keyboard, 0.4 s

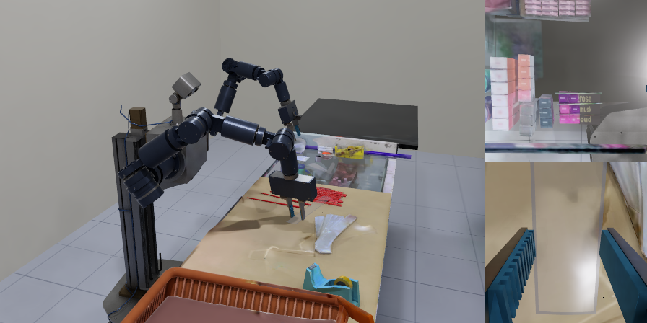R 194 719 1418, 19 98 11, 80 -9 -60, 37. L 259 620 2067, 32 94 -12, -34 0 -94, 92. Base. Head -1 43. Camera 799, 0 34 94, 100 0 0

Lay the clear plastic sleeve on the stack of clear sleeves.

R> d59 f22 w9 i1 l2 x18
